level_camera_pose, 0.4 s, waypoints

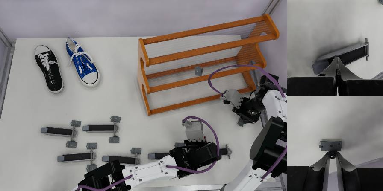R 457 976 345, -16 98 7, 47 1 88, 14. L 276 971 213, 47 67 58, 84 -53 -7, 0. Camera 1003, 3 91 42, 100 -4 0
R614744336484598507547501588014 L569743303547567558584447493000

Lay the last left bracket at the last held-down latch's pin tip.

R611734334487598512565499576000 L568745303546569556586449493000
